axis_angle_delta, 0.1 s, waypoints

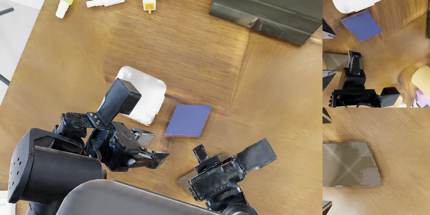R 211 -90 19, 7 -6 -100, -70 -71 -1, 107. L 219 51 166, 24 -66 -71, -52 -71 48, 50. Camera 157 18 913, 19 6 -98, 31 -95 0

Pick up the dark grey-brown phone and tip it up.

right position: 0.0 0.0 -0.2; rotation: 0.14 0.86 0.49 1.1
left position: 0.0 -0.1 0.0; rotation: -0.62 0.48 0.61 0.4; gripper: 5.0
